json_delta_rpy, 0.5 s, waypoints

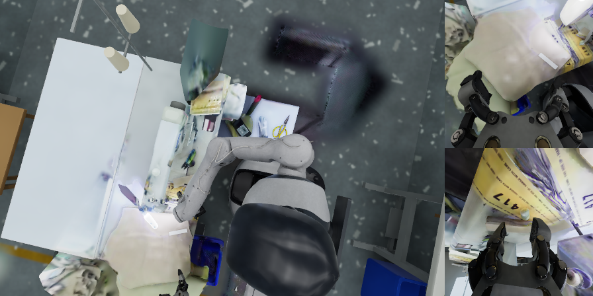R 395 65 46, 20 -12 -97, 70 72 5, 49. L 347 455 196, 74 -29 -60, -36 -93 1, 121. Camera 245 -157 1221, 1 -6 -100, -97 -24 0

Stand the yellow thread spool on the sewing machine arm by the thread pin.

{"right": {"position": {"x": 5.8, "y": 14.0, "z": -4.9}, "rotation": {"roll": -8.7, "pitch": -3.9, "yaw": 10.6}, "grip": 0.40}}
